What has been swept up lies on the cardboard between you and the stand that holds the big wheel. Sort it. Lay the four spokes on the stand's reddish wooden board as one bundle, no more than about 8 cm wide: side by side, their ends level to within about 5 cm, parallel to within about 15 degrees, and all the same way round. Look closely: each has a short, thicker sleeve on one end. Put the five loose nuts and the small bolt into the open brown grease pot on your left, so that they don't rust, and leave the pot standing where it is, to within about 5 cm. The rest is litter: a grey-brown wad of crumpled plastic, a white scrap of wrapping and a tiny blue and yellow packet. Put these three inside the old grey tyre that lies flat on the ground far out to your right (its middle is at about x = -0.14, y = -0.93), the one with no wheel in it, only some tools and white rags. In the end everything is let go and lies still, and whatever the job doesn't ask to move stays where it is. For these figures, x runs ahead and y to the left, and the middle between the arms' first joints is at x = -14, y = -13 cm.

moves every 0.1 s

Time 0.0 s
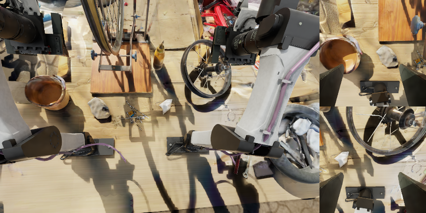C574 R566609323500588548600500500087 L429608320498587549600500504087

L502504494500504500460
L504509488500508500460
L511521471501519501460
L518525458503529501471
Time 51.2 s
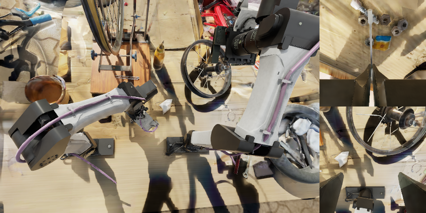C574 R566609323500588548600500500087 L486676293504600498430501429002

L508482508
L509490508
L506492506
L506491506
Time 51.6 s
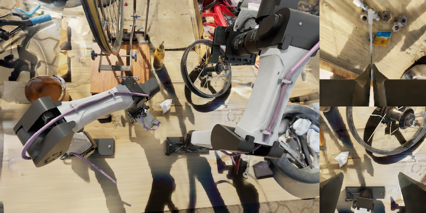C574 R566609323500588548600500500087 L487675294501600496430498429002

L507491507
L507491507
L505493506
L502497503
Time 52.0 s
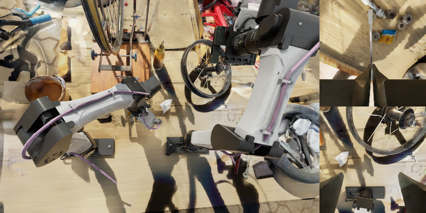C574 R566609323500588548600500500087 L488673295503600497430500429002

hold
hold
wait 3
L498499503503498499499
L496499506506496497499
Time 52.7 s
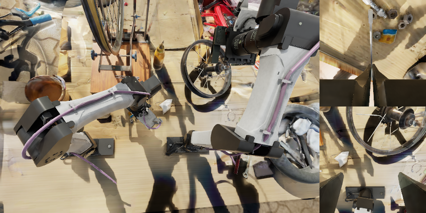C574 R566609323500588548600500500087 L489673296503600498430501429002

L491498514515489494499
L484496520523483490499
L474494526529475489499
L469493531531471488499
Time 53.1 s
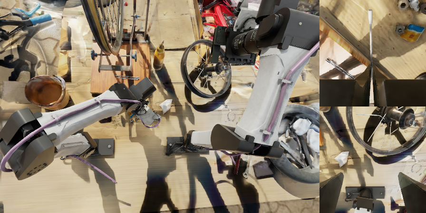C574 R566609323500588548600500500087 L489671303517595524442530424002

L465496535531467489499
L462499537531466489499
L461503539530466489499
L460507538528466489499
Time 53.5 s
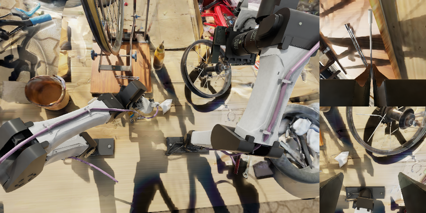C574 R566609323500588548600500500087 L483669318521576562475565429002

L464511531521471492499
L467519522514476495499
L473523511507484499499
L478522505502490501499
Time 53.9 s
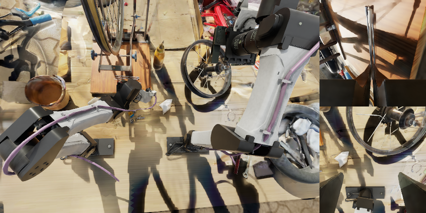C574 R566609323500588548600500500087 L478672328512562577494578438002

L483516500500494502499
L486512499500495502499
L488509497500496502499
L488508496500496502499
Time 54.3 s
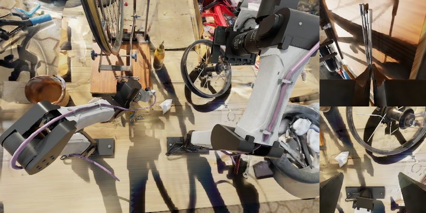C574 R566609323500588548600500500087 L477674329511562578495578438002

L488506496500496501514
L489506496500496501510
L489506496500497501507
L489506496500497501500
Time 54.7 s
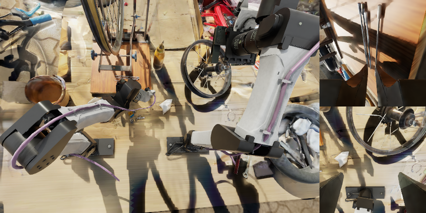C574 R566609323500588548600500500087 L477675329510562578495578438012

L490505496500497501500
L494502498
L497500499
hold
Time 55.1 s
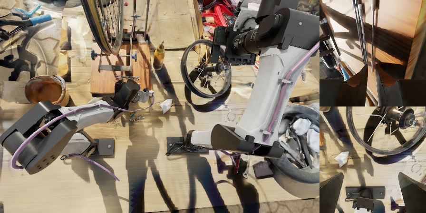C574 R566609323500588548600500500087 L474676328507562578495578438012

hold
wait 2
L501497495
L501494491499501499500
L515483478492503495519
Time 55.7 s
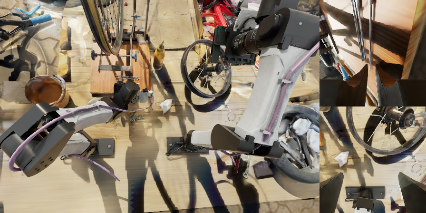C574 R566609323500588548600500500087 L472676325505564576495576436015

L531472469487505490519
L553474454476506484511
L569480445467506480500
L577485438461501480500
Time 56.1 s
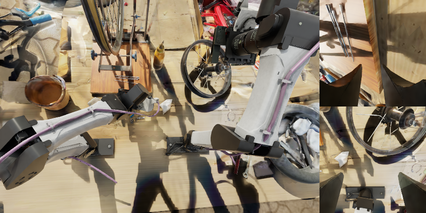C574 R566609323500588548600500500087 L482671309510584553493554416030

L578492432456497483500
L571502434457493489500
L563506437459492493500
L541511450470493496500
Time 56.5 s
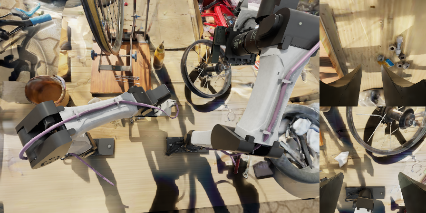C574 R566609323500588548600500500087 L499673292513598515502515401030

L523514462479495498500
L512508475487498499500
L510502484492500499500
L510499489495502498500
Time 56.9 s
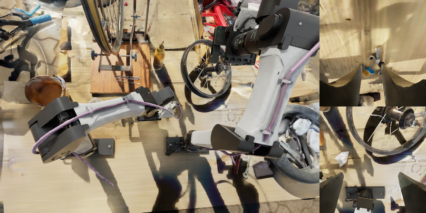C574 R566609323500588548600500500087 L501677286512599504508503400030

L510498491496502498500
L510498492497503498500
L510498493497503498500
L508497495498503499500
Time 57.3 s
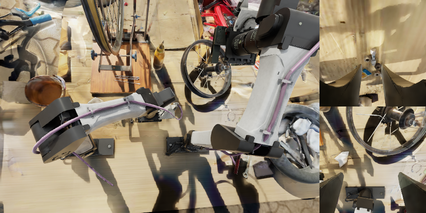C574 R566609323500588548600500500087 L502677284513599502507501400030

L507497498
L505497500
L503499501
hold
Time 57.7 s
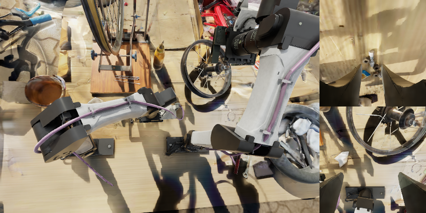C574 R566609323500588548600500500087 L503676284514599501506500400030

hold
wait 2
L501505501
L503510501
L503512501
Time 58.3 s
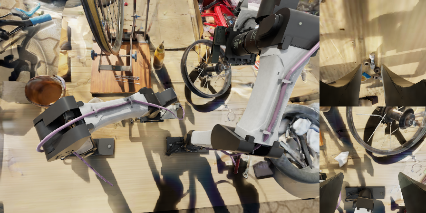C574 R566609323500588548600500500087 L504678285514599501506500400030

L502512500
L499509499
L497507499
L496505498
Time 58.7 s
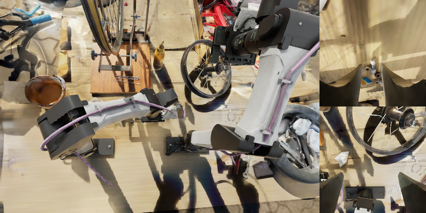C574 R566609323500588548600500500087 L506679285514599501506500400030

L495505498
L496505499
L495505499
L495505498
L494505498
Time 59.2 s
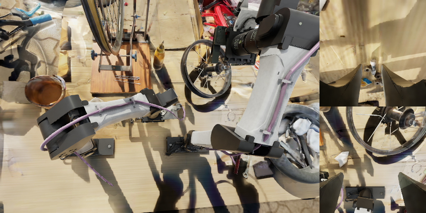C574 R566609323500588548600500500087 L505680285514599501506500400030

L496507499
L498509500
L498509500
L498509499
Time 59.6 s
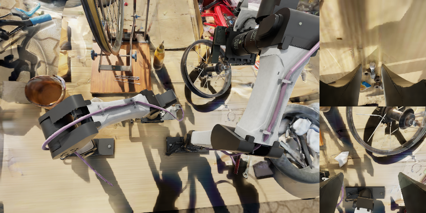C574 R566609323500588548600500500087 L505682285514599501506500400030

L498506500
L499503500
L499501500500500500470
L499501500500500500470
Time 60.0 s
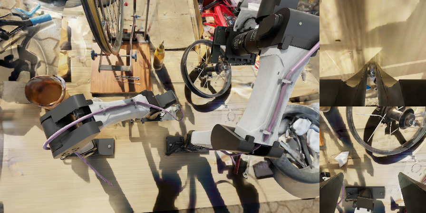C574 R566609323500588548600500500087 L505683284514599501506500400011

L499501500500500500488
L499501500500500500492
L499501500500500500492
L499501500500500500492
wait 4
L502492501502500497492
L505483503503500494492
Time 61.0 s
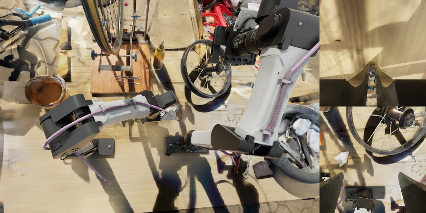C574 R566609323500588548600500500087 L505683284514599501506500400009

L506475504504500493492
L509468506504500492492
L488466503501497497492
L469466502499495501492
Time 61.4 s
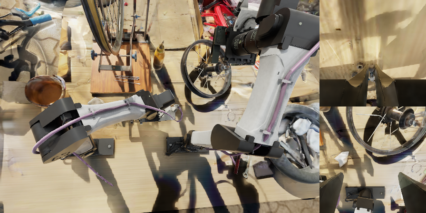C574 R566609323500588548600500500087 L503679284516599502506501400009

L452464504500491497492
L439465507502488492492
R497506498499502501487 L430464505503487490492
R493512496497505502487 L430463504504487490492
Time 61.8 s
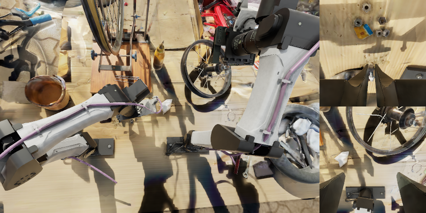C574 R566610323499588547600501500078 L478667284518598505522501403009

R484528490493512505493 L435454508507487490492
R476539486491517507500 L440445512509487489492
R469551480490524507500 L443439516511486491492
R467557478489530506500 L447434523514485492492
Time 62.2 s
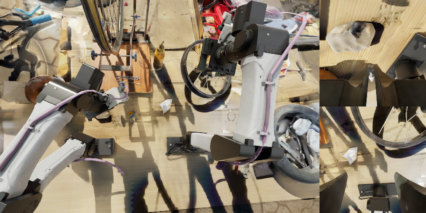C574 R557625318499593537599507486074 L454652285521597513546502411009

R466561476489534504500 L448436531515483494492
R467561477491536502500 L447439537515482496492
R468562477493537498500 L446451545514479496492
R469561478496538496500 L444462549512476496492
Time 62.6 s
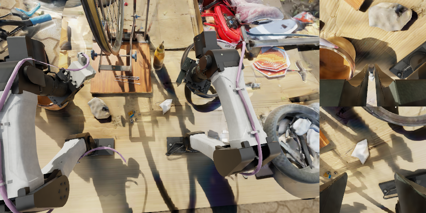C574 R544647310506597524591504459074 L434637296517594530570510430009

R471561480499538494500 L440480546510472494492
R472560481502538492500 L436491544509469492492
R478555485505534492500 L440513528504468489492
R483551489506530492500 L446527517501469487492
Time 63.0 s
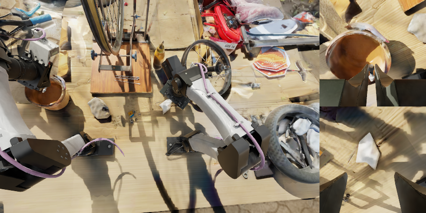C574 R533666302518596519576499435074 L410640308510591540591508458009

R494537494505523493500 L464536507501476489492
R500525497504516494500 L480543502500483491492
R504513501504510495500 L495542499500490493492
R504508500502506495500 L500540499501494495492
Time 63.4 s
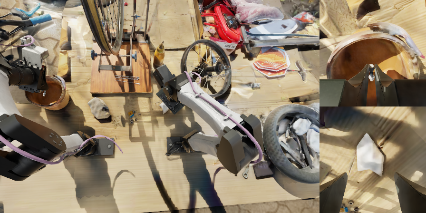C574 R531673301524595519565499424074 L402655310509590542596503473009

R505505499501503496500 L502530498501496496492
R505505499501502496500 L502519498500497496492
R505504499501501496500 L500507500501497497514
R505504499501501496500 L499500501501497498507
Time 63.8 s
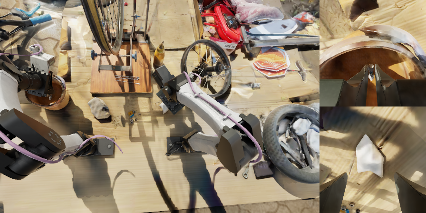C574 R532674301525595519564499423074 L403663309510591541597501474014

R504503500501500497500 L499497501502497498500
R503502500 L499496501502497498500
R502501500 L499496501502497498500
L499496501502497498500
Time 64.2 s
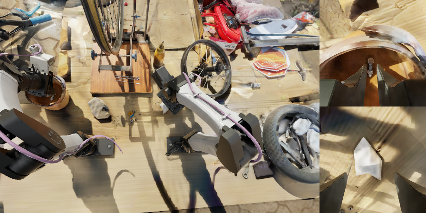C574 R533674301527594520563498423074 L403663309510591541597501475016

L499496501501498498500
L496481505503499500500
L492466510504499503500
L491446511505500504500
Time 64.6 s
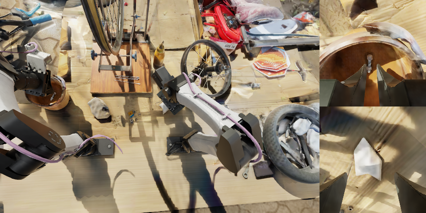C574 R533674301527594520563498423074 L403661309511590541597498476016

L493435510505500504500
L497449504503500502500
L500466500501500501500
L501483498
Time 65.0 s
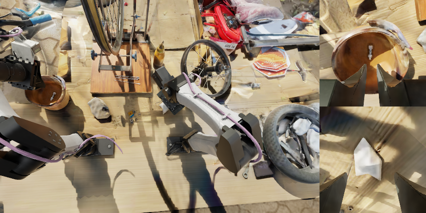C574 R533674301527594520563498423074 L403645309512590542597498477016

L499489501
L497491503
L497491503
L497491503
L497491503
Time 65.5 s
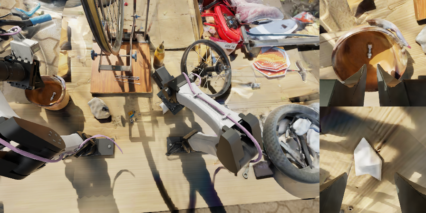C574 R533674301527594520563498423074 L403644309511590542597499477016

L498494502
L499497501
hold
hold
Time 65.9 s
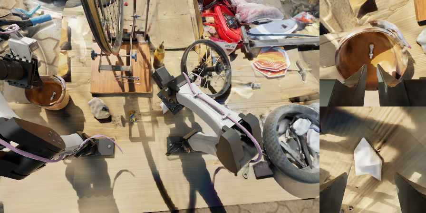C574 R533674301527594520563498423074 L402643309511590543597500477016

hold
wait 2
R498508501
R496516503
R497519501
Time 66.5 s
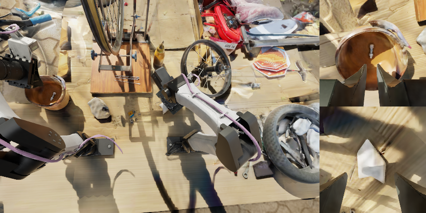C574 R532677302527594521564500423074 L402643309511590543597500477016

R498517499
R499509498
R499504499
R500502499
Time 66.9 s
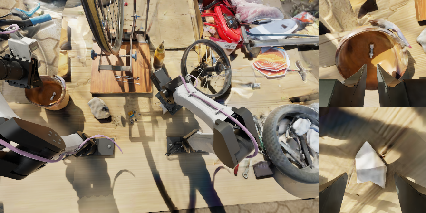C574 R532680302527594520564498423074 L402643309510590543597500477016

hold
hold
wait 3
R499505500
R499509500
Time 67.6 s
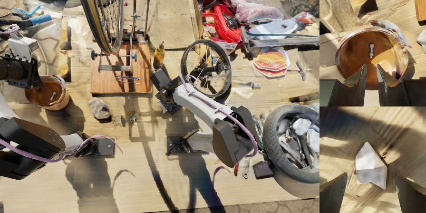C574 R532681302527594521564498423074 L402643309510590543597500477016

R500511499
R501511498
R500507499
R501505499
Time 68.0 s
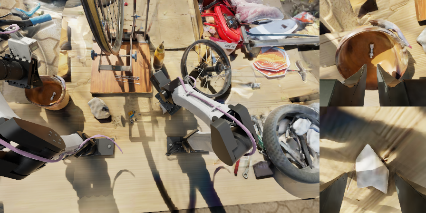C574 R531683302527594521564499423074 L402643309510590543597500477016

R501505498
R501505497
R501505497
R501505497
R501505497
R501505497
R501505497
R501505497
R502505497
R502505497
R501505497
R501505497498501499460
R501505497498501499460
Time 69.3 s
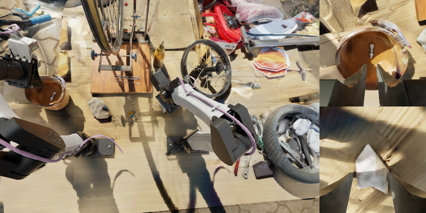C574 R531683303526594522564500423053 L402643309510590543597500477016

R503505495498501499477
R503505496498500499488
R503505496498500499488
R503505495498500499488
R501497499501500501490
R499489502505500504490
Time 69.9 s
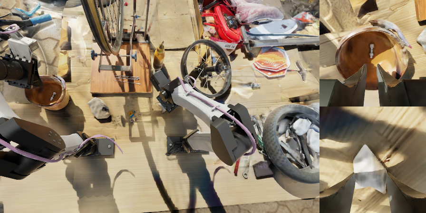C574 R531683302526594522564500423048 L402643309510590543597500477016

R497480505506500504490
R495472508507500505490
R496474507501500501490
R496475507496500498490
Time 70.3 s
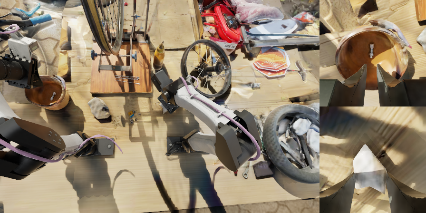C574 R532679301527594521564499423048 L402643309510590543597500477016

R495481510497500498490
R495488510
R496490509
R496490508503501502490
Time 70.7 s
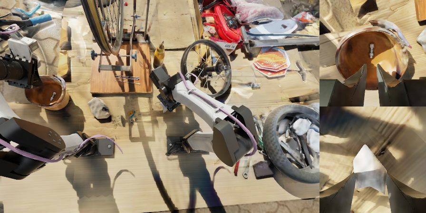C574 R532677302529594518564495423048 L402643309510590543597500477016

R496490508503500502490
R496489508503500502490
R497491507502500502490
R498494505
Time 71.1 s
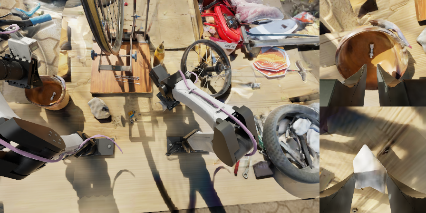C574 R530676303528594520564497423048 L402643309510590543597500477016

R499496502
R500498500
hold
hold
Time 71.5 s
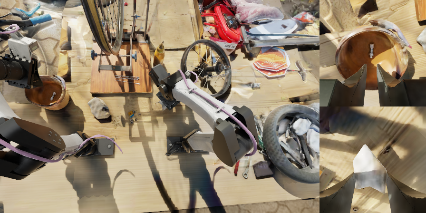C574 R530675303527594520564497423048 L402643309510590543597500477016

R507496498500501500490
R515494496499502500490
R535488490496503501490
R552485484493504501490
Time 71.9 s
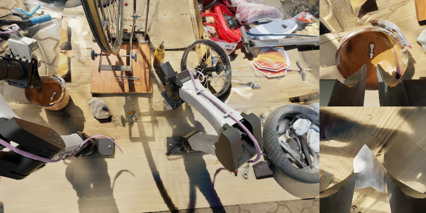C574 R537671303527595517560497420048 L402643309510590543597500477016

R565477482493503501490
R570473482494501501490
R573475479493499500490
R573475479493497500490
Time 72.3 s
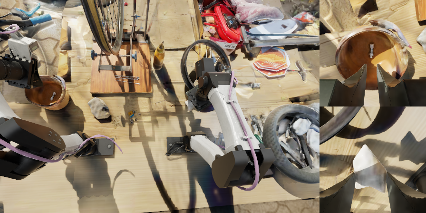C574 R563662298527596509549494413048 L402643309510590543597500477016

R574477475493495500490 L508498497500502500513
R574477473494494500490 L515497494500504500513
R574477471495493500490 L536492485500508502508
R573478471495493500490 L555487478500513503500
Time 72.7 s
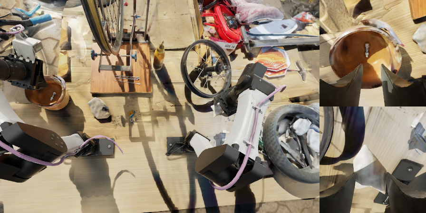C574 R590652290529596504541491409048 L408641308512590541596500472028

R573482471495492501490 L571486469499517503500
R572484471496493501490 L574490466498517503500
R573486472499493501490 L574500462496518503500
R574487473501494500490 L571508459495518503500
